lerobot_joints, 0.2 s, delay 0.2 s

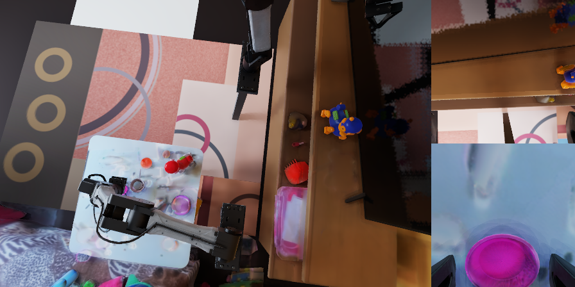R joints 171 179 127 -31 -1 -9, -509 -232 19, -13 0 -99, 1 100 0, 72. L joints 12 77 97 -84 7 11, 274 347 592, 46 -3 -89, -1 -100 3, 98. Camera -74 -136 1091, -2 16 -99, 99 13 0
{"right_j1.pos": 170.8, "right_j2.pos": 178.8, "right_j3.pos": 127.3, "right_j4.pos": -31.2, "right_j5.pos": -1.2, "right_j6.pos": -8.7, "right_grip.pos": 73, "left_j1.pos": 12.3, "left_j2.pos": 77.0, "left_j3.pos": 97.2, "left_j4.pos": -83.8, "left_j5.pos": 7.2, "left_j6.pos": 10.6, "left_grip.pos": 100}

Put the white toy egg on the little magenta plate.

{"right_j1.pos": 170.8, "right_j2.pos": 175.2, "right_j3.pos": 125.7, "right_j4.pos": -31.2, "right_j5.pos": -1.4, "right_j6.pos": -8.8, "right_grip.pos": 73, "left_j1.pos": 12.3, "left_j2.pos": 77.0, "left_j3.pos": 97.2, "left_j4.pos": -83.8, "left_j5.pos": 7.2, "left_j6.pos": 10.6, "left_grip.pos": 100}
